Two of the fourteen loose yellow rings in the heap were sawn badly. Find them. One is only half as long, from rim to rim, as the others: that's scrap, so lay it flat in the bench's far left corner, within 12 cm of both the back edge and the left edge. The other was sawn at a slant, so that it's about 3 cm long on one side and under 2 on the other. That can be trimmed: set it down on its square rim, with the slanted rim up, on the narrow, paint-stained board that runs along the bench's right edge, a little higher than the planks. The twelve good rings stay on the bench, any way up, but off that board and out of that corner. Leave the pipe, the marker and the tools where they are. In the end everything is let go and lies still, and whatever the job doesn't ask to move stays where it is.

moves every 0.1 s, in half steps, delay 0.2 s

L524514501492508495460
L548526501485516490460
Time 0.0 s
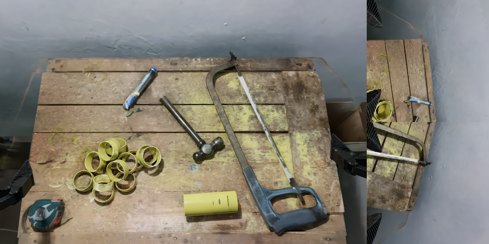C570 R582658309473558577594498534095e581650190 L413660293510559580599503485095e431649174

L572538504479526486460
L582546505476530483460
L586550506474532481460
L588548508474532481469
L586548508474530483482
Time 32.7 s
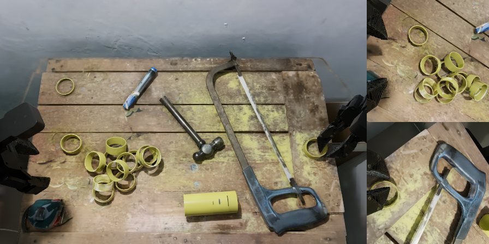C570 R588701303475592469423501564016e616611252 L422682288519597511551500414065e377587215

hold
hold
R504486504
R507472509
R504450517
R500434520
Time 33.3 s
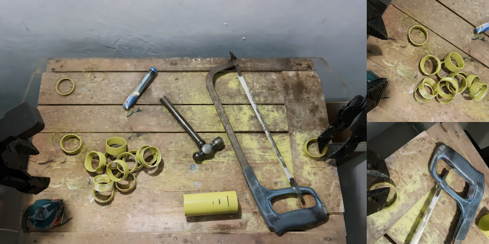C570 R588701302475591467423502564017e616611252 L422682288519597511551500414065e377587215

R482422518504500500540
R468416515504500500540
R471430509502498500540
R479448508502498500522
R489474505502500500510e508478503
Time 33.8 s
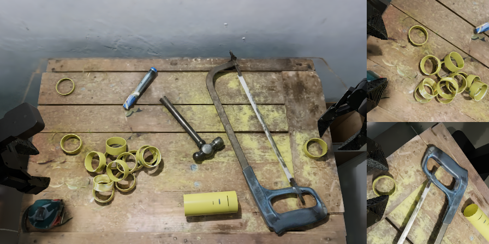C570 R584685305475591467423502564044e620606251 L422682288519597511551500414065e377587215

R497488506e506482503
R506496503
R502496504
R502496502
R502496502
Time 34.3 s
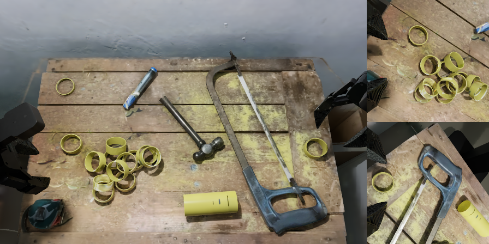C570 R582679305475591468423501564065e622602251 L422682288519597511551500414065e377587215

R502498502
hold
hold
hold
hold
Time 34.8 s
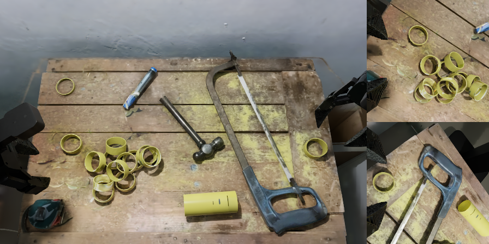C570 R582679306475591468423501564065e622602251 L422682288519597511551500414065e377587215

hold
hold
hold
hold
hold
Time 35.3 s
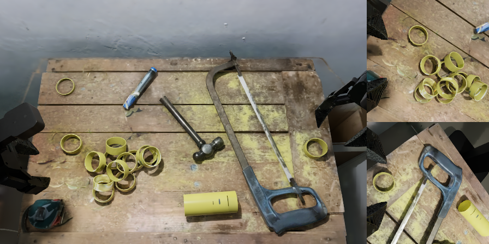C570 R582679306475591468423501564065e622602251 L422682288519597511551500414065e377587215

hold
hold
hold
hold
hold
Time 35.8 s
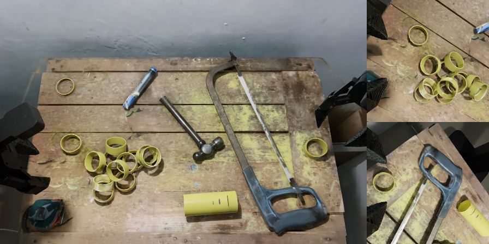C570 R582679306475591468423501564065e622602251 L422682288519597511551500414065e377587215

done
